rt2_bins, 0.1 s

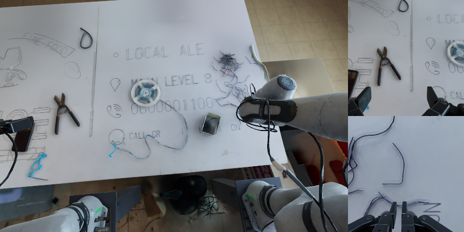R 420 -407 49, 0 4 -100, -100 2 0, 13. L 354 479 405, 52 1 -86, 1 -100 0, 89. Camera 169 -7 930, 29 -2 -96, -8 -100 0

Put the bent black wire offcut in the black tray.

0 128 123 127 128 128 125 217 128 128 128 128 128 128 0
